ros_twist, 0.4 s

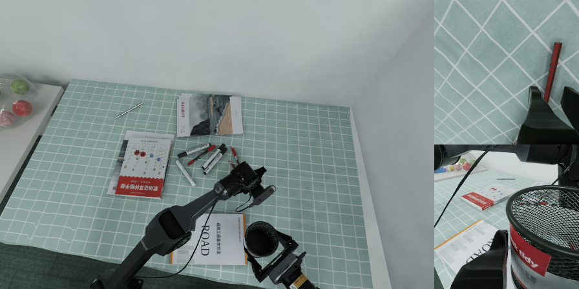R 179 -120 182, 70 68 -22, 70 -72 0, 89. L 398 -104 37, 23 -19 -95, -63 72 -29, 27. Camera 59 8 962, 47 3 -88, 11 -99 2

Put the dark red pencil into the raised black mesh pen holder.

right_twist: {linear: {x: 0.000, y: 0.000, z: 0.000}, angular: {x: 0.00, y: 0.00, z: 0.00}}
right_gripper: {position: 0.072}
left_twist: {linear: {x: 0.000, y: -0.001, z: -0.027}, angular: {x: 0.03, y: 0.02, z: 0.00}}
left_gripper: {position: 0.026}
